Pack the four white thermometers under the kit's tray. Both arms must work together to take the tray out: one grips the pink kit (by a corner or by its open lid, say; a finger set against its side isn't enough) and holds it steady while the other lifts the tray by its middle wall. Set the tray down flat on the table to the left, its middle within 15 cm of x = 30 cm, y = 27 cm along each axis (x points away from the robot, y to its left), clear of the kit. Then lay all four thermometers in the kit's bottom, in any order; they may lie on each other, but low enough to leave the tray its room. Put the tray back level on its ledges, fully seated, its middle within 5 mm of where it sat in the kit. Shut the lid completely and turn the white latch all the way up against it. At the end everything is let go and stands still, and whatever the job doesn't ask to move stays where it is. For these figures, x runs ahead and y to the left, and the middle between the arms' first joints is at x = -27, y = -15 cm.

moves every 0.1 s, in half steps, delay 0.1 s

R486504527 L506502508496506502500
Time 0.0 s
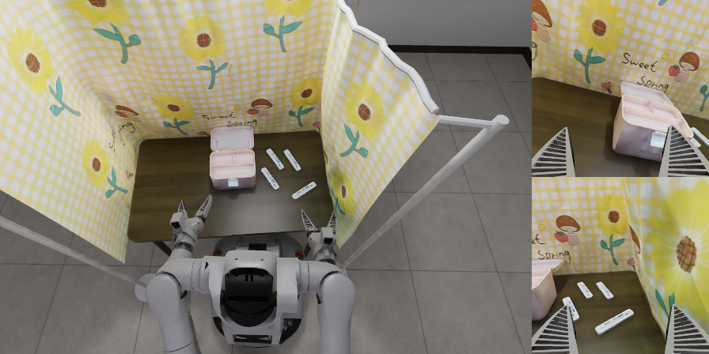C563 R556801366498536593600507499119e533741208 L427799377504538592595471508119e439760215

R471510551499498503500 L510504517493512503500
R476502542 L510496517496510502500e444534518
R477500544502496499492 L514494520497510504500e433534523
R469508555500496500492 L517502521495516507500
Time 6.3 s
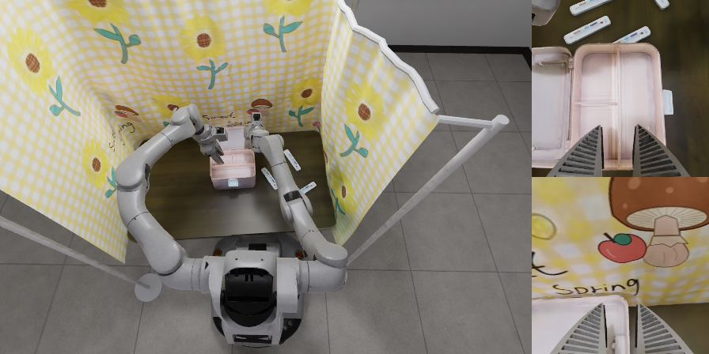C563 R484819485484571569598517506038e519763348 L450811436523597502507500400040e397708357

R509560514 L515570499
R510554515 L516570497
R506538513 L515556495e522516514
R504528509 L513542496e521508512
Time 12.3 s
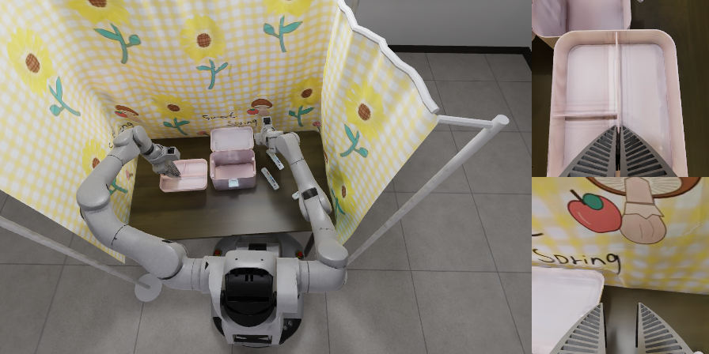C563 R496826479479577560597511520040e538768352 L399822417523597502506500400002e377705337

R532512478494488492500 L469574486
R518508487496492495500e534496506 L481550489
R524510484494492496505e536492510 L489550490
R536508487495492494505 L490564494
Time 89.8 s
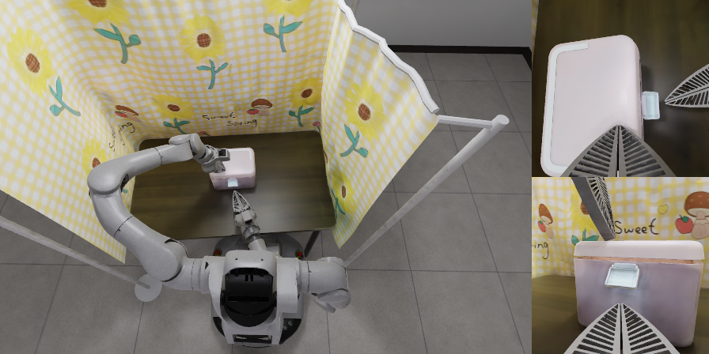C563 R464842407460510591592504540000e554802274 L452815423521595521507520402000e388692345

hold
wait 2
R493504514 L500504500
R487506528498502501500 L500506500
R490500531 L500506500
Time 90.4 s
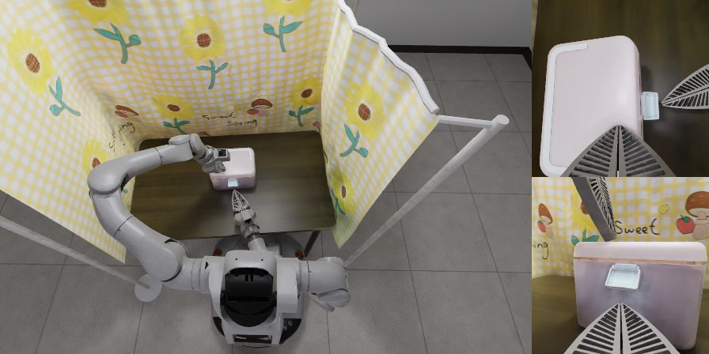C563 R463842409460510591592504540000e553802275 L452815423522595521507520402000e388693345

R496498529 L501504502
R503496521
R504492513 L499502503
R507484501
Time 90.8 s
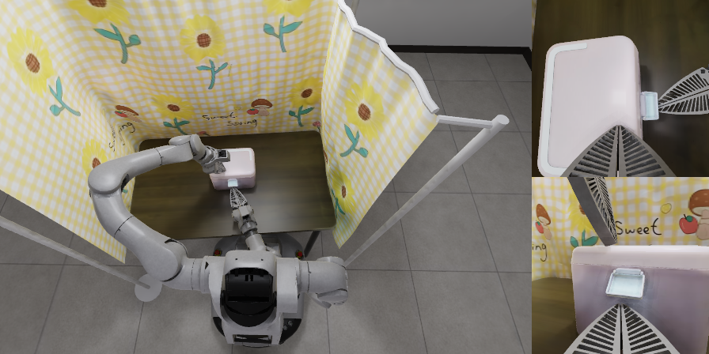C563 R461840412460509591592505540000e551803277 L453816422522595521507520402000e388693345

R512482492
R513474489
R513468489
R511468499
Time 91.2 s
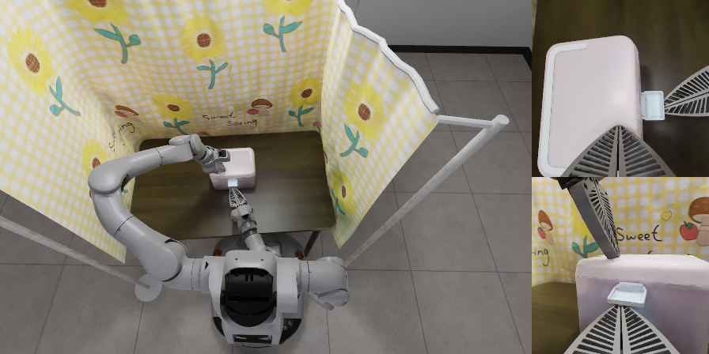C563 R461834411459509591591505540000e553803276 L452816423522595521507520402000e388693345

R511470508 L500500500
R510476517 L500498500
R510482522e495500498
R509492523e491500500 L500496500
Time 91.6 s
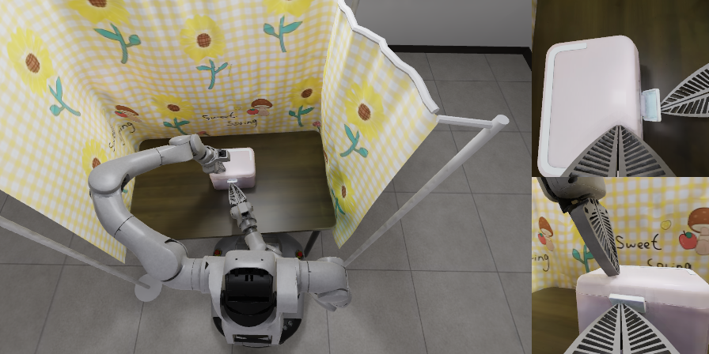C563 R461828412460509591592505540000e555802275 L452816423522595521507520402000e388693345

R506498517 L500496500
R504502513
R506504513
R513502496499502498514 L500484500501500502514
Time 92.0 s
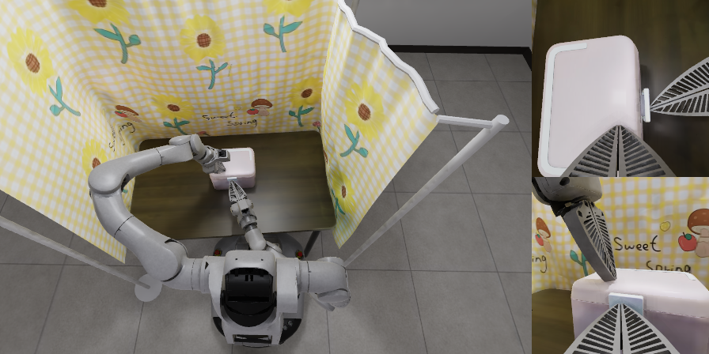C563 R461827414460509591592505540000e554802275 L452816423522595521507520402000e388693345

R520502482499502498507 L500472500501500502509
R528490462499502498516 L501454497500500500520
R531478450499500498512 L502442499500498500514
R528462456499500498528 L501432502502498499525
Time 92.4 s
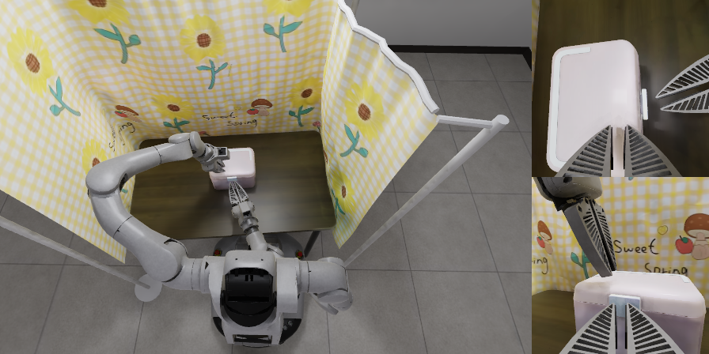C563 R463824409460509591592505540014e557802271 L452810423521595521506521402018e388690344

R524450466499502498522 L502430499501500497519e490482478
R517468485499502498512e509492473 L503456501499500498510
R512494497e499496485 L496486502
R507508501
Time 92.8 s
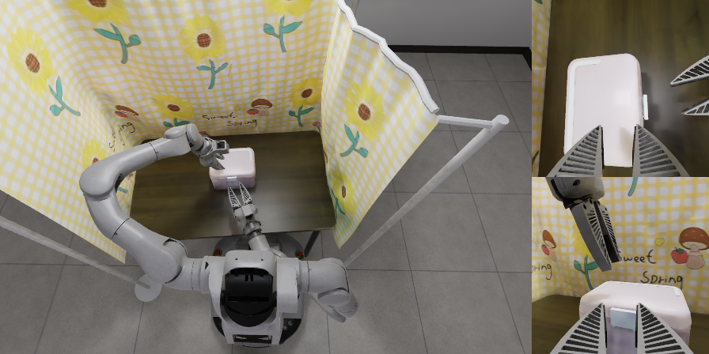C563 R466816403460509591592504540039e562800266 L453800422522595521507520402039e387687340

R505504502
R505504502
R505504502
R505502502
hold
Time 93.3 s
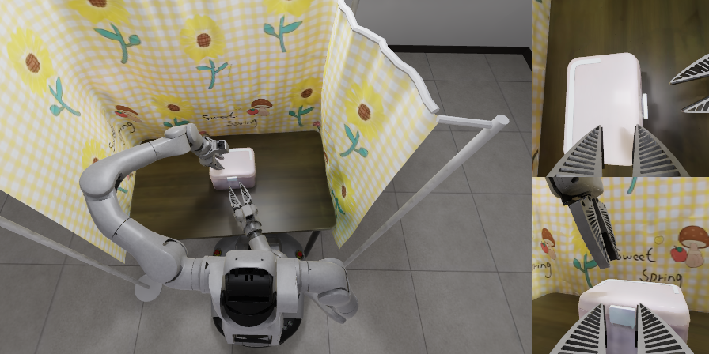C563 R467816403460510591592504540039e562800265 L452800422521595521507520402039e387687340

hold
hold
R497510508500500500494 L501526502500500500494
R492520515500500500494 L502552504500500500494
R489524523501500502488 L504564498500500500488
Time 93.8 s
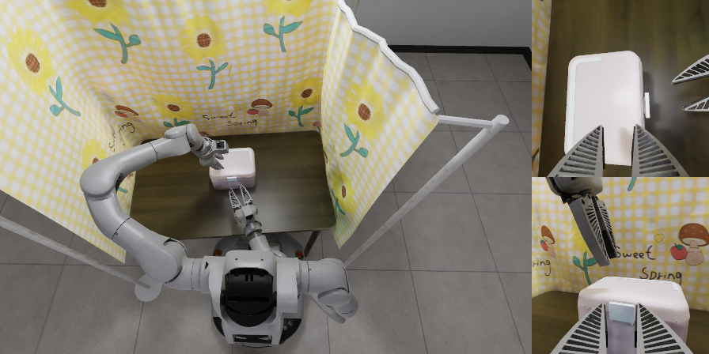C563 R467819404460511591592504540035e561800265 L452802423521595522507521402035e387688341

R484524527501500502488 L503562496500500500488
R484524527501500502488 L504550494497502499488
R482522526501498502488 L504538494497502499488
R484514523499498503490 L503528496500500500490
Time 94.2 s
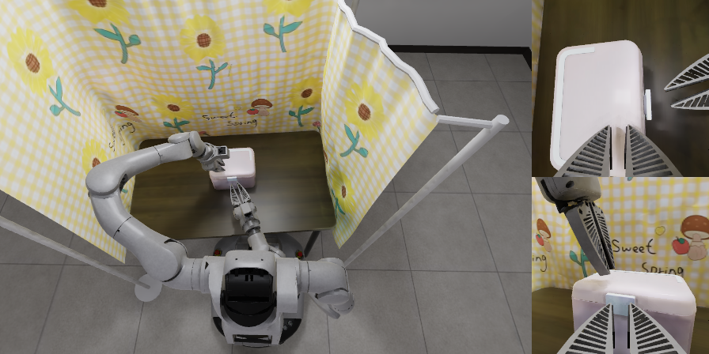C563 R465825409461511591592503539015e557801269 L452812424521595522507521402014e387692344

R487506524500500504493 L503522496500500500494e495518504
R492500520502500504495 L504516494e495516503
R494496516 L501516493
R494494512 L501510493
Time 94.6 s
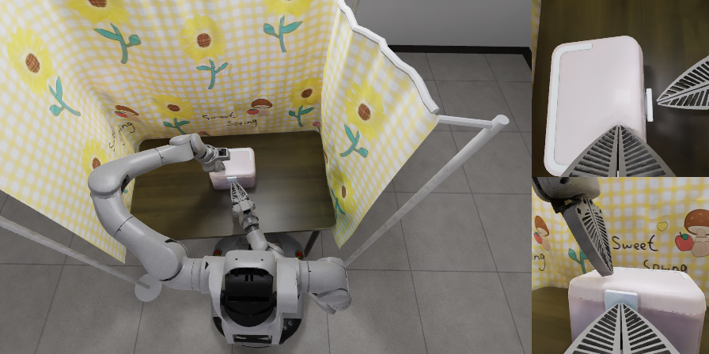C563 R463827413460510591592504540000e554802273 L452815424521595522507521403000e387695345

R494494512 L503504496
R496496511 L503502496
R498496510 L503502496
R500496509
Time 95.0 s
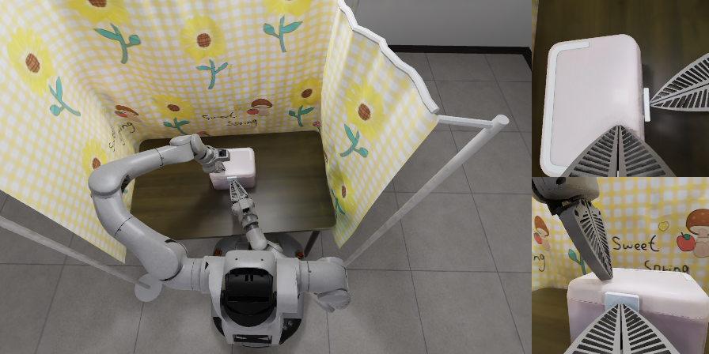C563 R462827415460510591592504540000e554802274 L452816423521595522507521402000e387695345

R500494509
R501494506
R502496504
R507494492500500500507 L500490500500500500509
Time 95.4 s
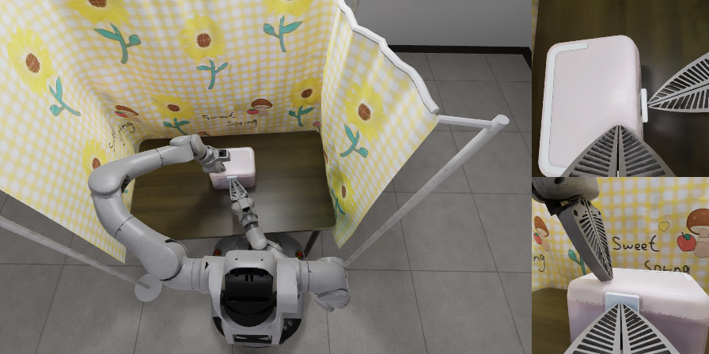C563 R462827415460510591592504540000e554802274 L452816423521595522507521402000e387695345

R512494479500500500507 L500476500500500500509
R518492463500500500519 L501460497500500500521
R520486457500500500516e519490456 L500452500500500500516
R515486462498500501508e516490459 L501456502499500498509
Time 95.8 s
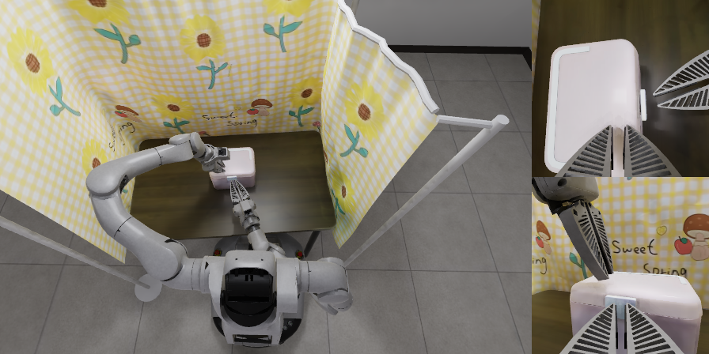C563 R465823411460509591592504540013e557802271 L452811423521595522507521402017e387693344

R511472462497500499523 L503446501501500497520
R511452464499500498522 L502432499502500499519
R509468478499500498512 L501452502500500500510
R507494492 L502480504
